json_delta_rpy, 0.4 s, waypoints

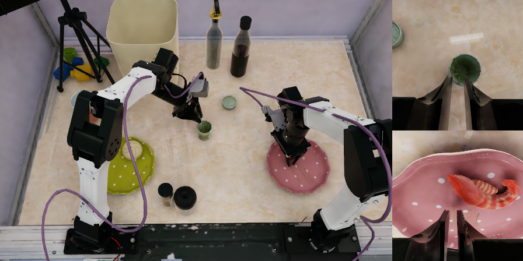R 234 -251 29, 0 2 -100, 42 -91 -2, 8. L 356 27 95, -19 -83 -53, -98 17 9, 13. Camera -159 30 953, 48 1 -88, -1 -100 -1

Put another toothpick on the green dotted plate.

{"right": {"position": {"x": -5.2, "y": 0.2, "z": -1.6}, "rotation": {"roll": -1.3, "pitch": 1.4, "yaw": 0.0}, "grip": 0.08}, "left": {"position": {"x": -2.6, "y": 1.4, "z": -13.7}, "rotation": {"roll": 0.8, "pitch": 2.1, "yaw": 0.0}}}
